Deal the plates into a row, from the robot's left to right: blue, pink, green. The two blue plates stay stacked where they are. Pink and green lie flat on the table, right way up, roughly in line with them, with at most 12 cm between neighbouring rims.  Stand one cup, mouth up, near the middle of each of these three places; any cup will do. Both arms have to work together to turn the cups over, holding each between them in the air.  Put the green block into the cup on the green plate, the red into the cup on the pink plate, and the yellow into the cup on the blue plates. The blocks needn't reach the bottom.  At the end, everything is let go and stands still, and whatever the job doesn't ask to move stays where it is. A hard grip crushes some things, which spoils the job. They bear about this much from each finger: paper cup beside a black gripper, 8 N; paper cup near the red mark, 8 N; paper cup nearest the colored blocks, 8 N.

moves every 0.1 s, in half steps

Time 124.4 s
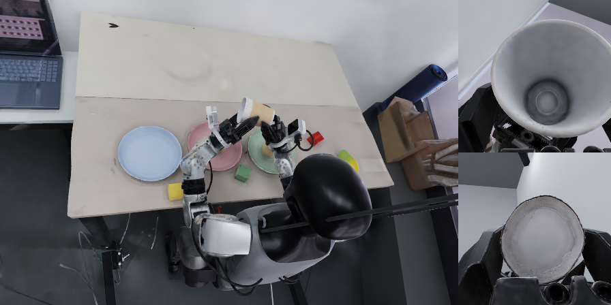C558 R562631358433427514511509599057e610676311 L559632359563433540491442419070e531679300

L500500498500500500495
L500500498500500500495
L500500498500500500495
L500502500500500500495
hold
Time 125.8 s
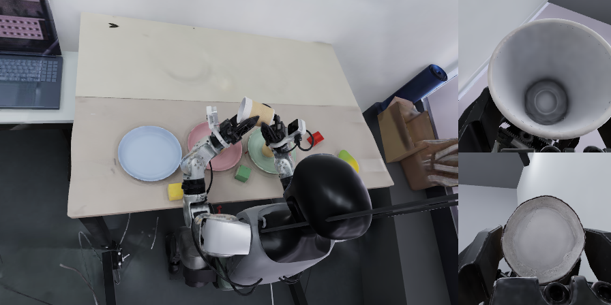C558 R562631358433427514511509599066e610676311 L559632359563433540491443418063e531679300

R500500500500500500509
hold
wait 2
R521520497 L486502500
R539540493 L471502502500500502500
R560552504488510496495 L454512500498498514500
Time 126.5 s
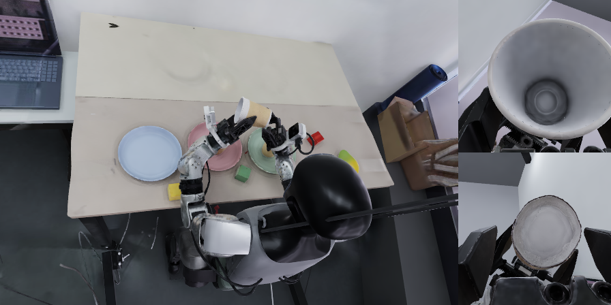C558 R565636357432428514511509599070e612676308 L557634359564436541493441419063e529678300

R571546514480518495495 L446518495499496524500
R555530512482516496495 L459514492499496520500
R548518517478520497495 L457520492499496524500
R551516525473526494495 L447528493498494532500
R556516530467530491495 L434538495498490544500
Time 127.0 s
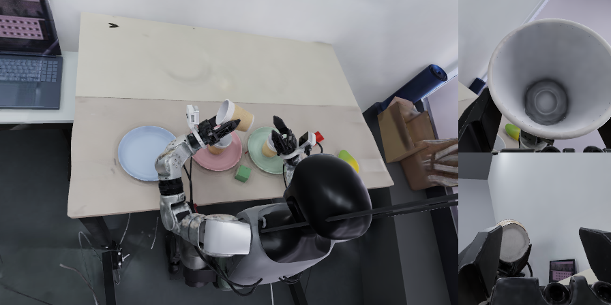C558 R577643360432437537528524593061e620678300 L547640358576453545510440420063e516675297

R556512532467530491495 L436540495496490544500
R554512530467530491500 L434540495496488544500
R556514532465532491500 L434540493496488544500
R554514530465532491500 L434538495498488544500
R554514530465532491500 L434538495498488544500
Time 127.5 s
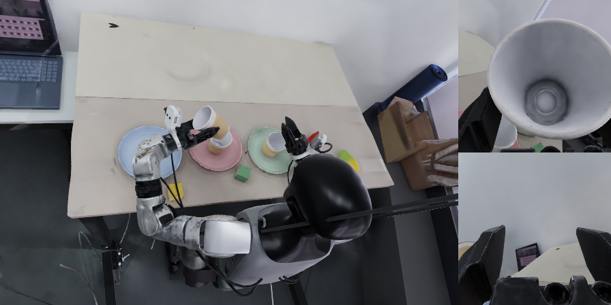C558 R588647367440455566551543575058e626676294 L534650356584484551535445424063e504667292

R556514530465532491500 L432538497500488544500
R556516530465532491500 L432540495498488546500
R559518528465534491500 L428536496500488546500
R559518528465534489500 L428536496500488546500
R559520526463532489500 L428536496500486546500
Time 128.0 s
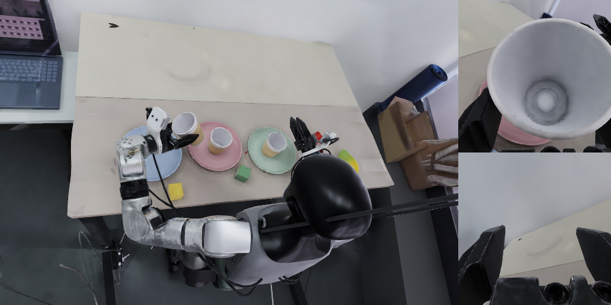C558 R599650374456479588569554547058e631673293 L521660355581515556557459429063e497660288

R557522524463532489500 L428536496499486548500
R558522522463532489500 L428534494499488548500
R558522520465532489500 L426534496499488548500
R558524518465532489500 L424536496499488548500
R558526516463532489500 L424536496501486551500
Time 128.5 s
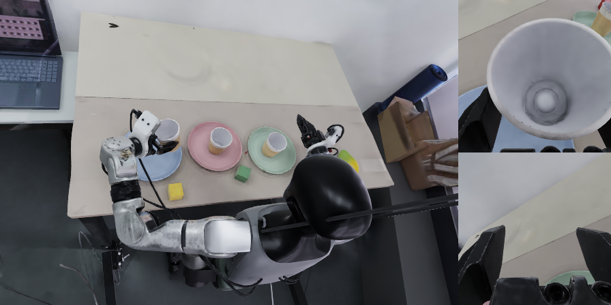C558 R610655379477507597581556515058e635670296 L507671353568543560572479434063e494655285

R559528514463532489500 L426544496501488549500
R559530512465530489500 L428548496502488547500
R545524508475522492500 L446532499502490533500
R548524507473522492500 L464534499503494519500
R553526507469528492500 L477542503505496511500
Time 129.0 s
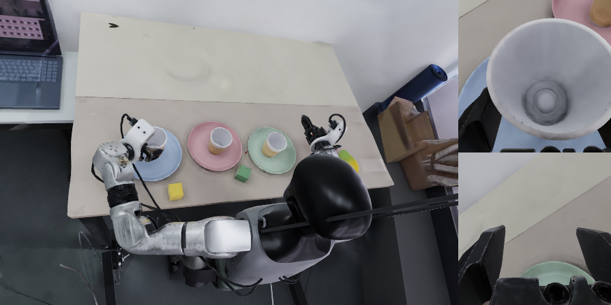C558 R618660381496530595585551488058e637666301 L499682352554558561577495436063e494655283

R561532510465532489500e500488532 L481540503503496506500
R561536509463532489500e495488536 L484528502501496504500
R561540509461532489500 L484506502503494505500
R564538507461534489500 L485494504506496503500
R562538507459532488500 L486494502504494503520
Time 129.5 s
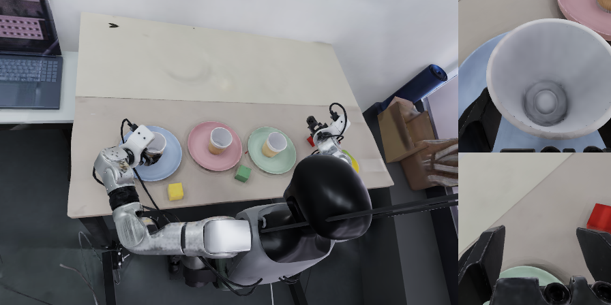C558 R629667384520552583582537457058e636663309 L499688352553558561577497436067e495658284

R562538505459532488500 L484494502502494502520
R564536505461532489500 L486490502502496502513
R560536502463532489500 L486488502
R547526498473524490500e486490526 L485488504504496503500
R543520498477520491500e485490524 L485486504504496503500
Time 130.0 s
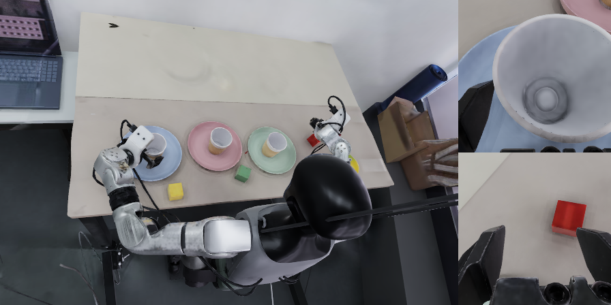C558 R637674386537569562575518436058e633659317 L498689351553559561577496437082e495658284

R542516500481520491500 L485486504506496503500
R544512502481520491500 L485486504506496503500
R536514499483518494500 L485486504506496503500
R531514498485514494500 L485486504504496503500
R529510498487512494500 L485486504504496503500
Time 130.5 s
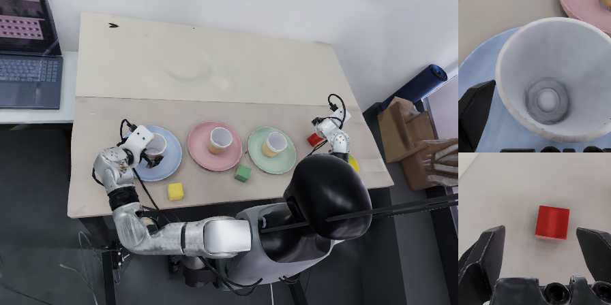C558 R642677387546574549568507427058e631656322 L498688352553558562577497437082e495658284

R526508500487512494500 L488490502
R526506500489512494500 L488490502
R525506497491512495500 L490490503
R519502497494508497500 L490490503
R512498498 L490490503
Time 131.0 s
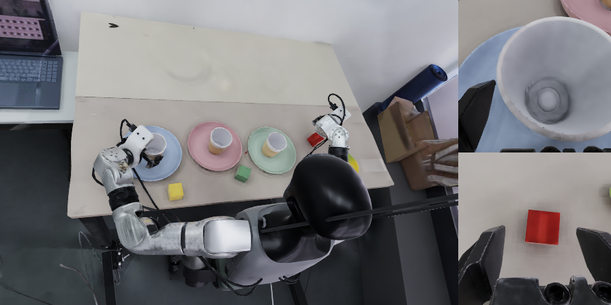C558 R645679387551576541564500423058e629654325 L498688352552558562578497437082e495658284

R508496499 L490490503
R508494499 L490490503
R508494501 L492492501
R508494501 L492492501
R508494499 L492494501
